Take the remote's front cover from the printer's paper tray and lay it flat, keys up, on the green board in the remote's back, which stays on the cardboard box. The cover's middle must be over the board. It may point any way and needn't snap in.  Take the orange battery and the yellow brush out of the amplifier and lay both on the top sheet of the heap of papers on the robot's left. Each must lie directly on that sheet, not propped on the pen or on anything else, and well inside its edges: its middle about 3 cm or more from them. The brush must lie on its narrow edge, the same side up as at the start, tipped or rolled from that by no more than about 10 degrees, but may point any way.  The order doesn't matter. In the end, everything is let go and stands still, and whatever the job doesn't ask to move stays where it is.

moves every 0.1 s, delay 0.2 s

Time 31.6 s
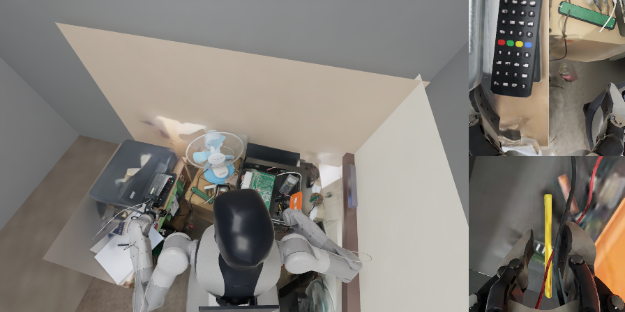C558 R577852353495590544597495522025e625773265 L387825353515571569598500478113e405780236

R501504501
R501504500
R500500500
R500500500
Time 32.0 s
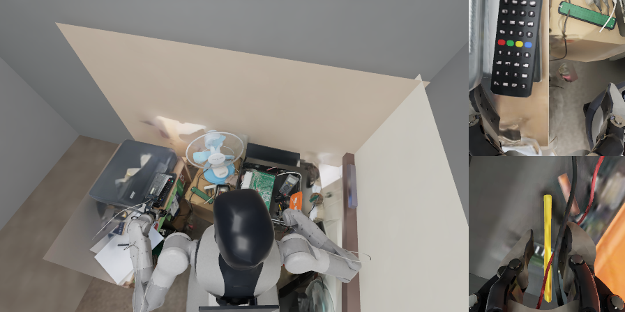C558 R577853353494590544597495522025e624773265 L387825353515571569598500478113e405780236

hold
hold
hold
hold
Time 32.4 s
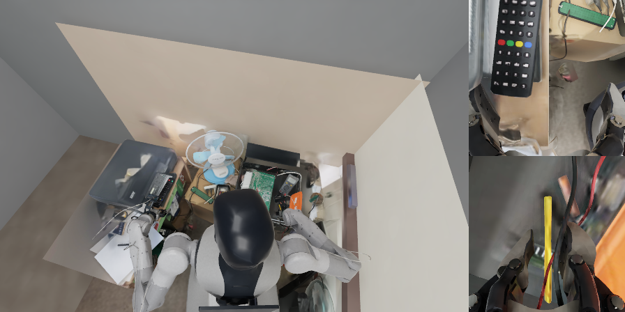C558 R577853353494590544597495522025e624773265 L387825353515571569598500478113e405780236

R500500500500500500492 L494500502500500500492
R501499500500500500492 L487500505500500500492
R501499500500500500486 L489500504500500500484
R500499500500500500488 L494500501500500500484
R500500500500500500490 L495500500500499500484
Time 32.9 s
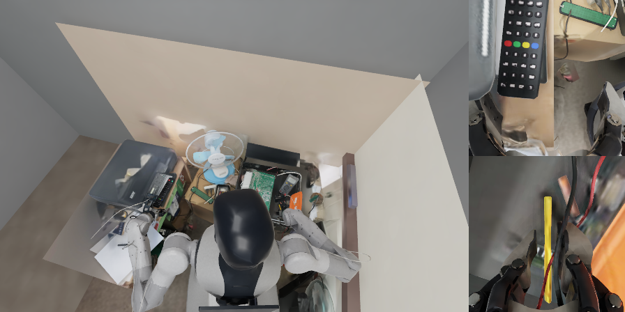C558 R577853353495590544597495522016e624773265 L385825354516571569597500477104e404780237

R500500500500500500494 L497500500500499500484
R500500499500500500495 L498500500500500500484
R500500499500500500495 L499500500500500500484
L499500500500500500484
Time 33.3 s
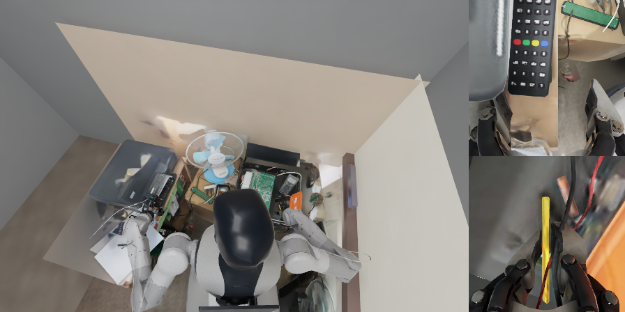C558 R578853354495590544598495522007e624773265 L384825354516571569598500478082e403780238

L500499500500500500484
L500500500500500500484
L501500500500500500484
L503500500501500499484
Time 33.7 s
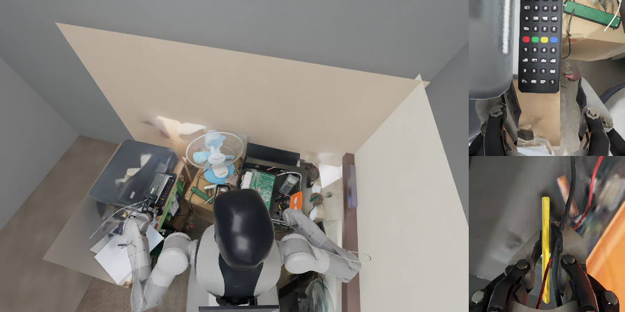C558 R578853353495590544598495522007e624773265 L383825354515571568598500478060e403780238

L503500501501501499484
L504500501501501499484
L505500501500501499484
L505500501500501499492
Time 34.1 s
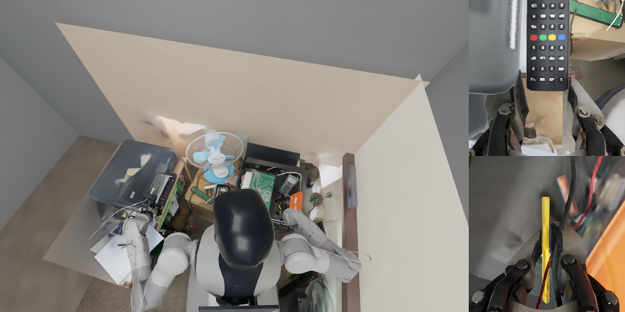C558 R578853353495590544598495522007e624773265 L382825353514571568598501479044e403780238

R498495504 L505496499500501499492
R497490508 L506492497501501499492
R494488517 L505488496
R492489522 L502488494
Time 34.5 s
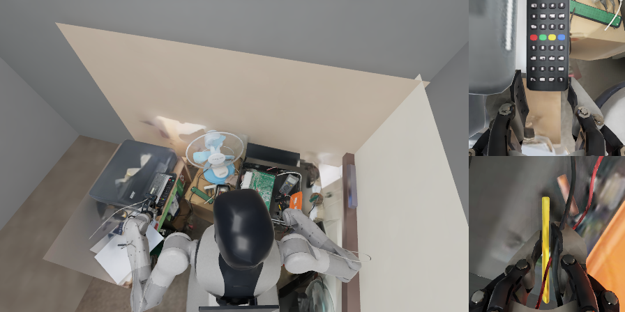C558 R577852354495590543598495522007e624774265 L383824353515572568598500478044e403780237

R492491525 L501493496
R492491526 L500497498
R495494517
R498497508
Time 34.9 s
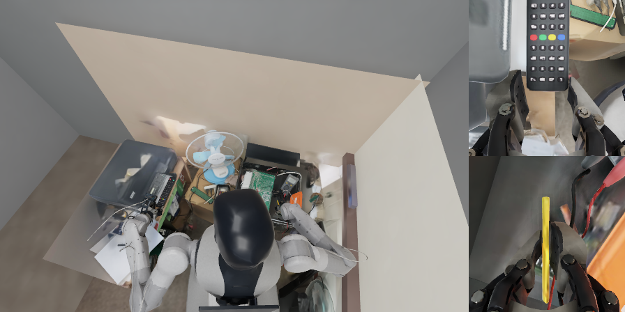C558 R574849361495590543598495522007e622778270 L385821352516571569597501477044e403778236

hold
hold
hold
hold
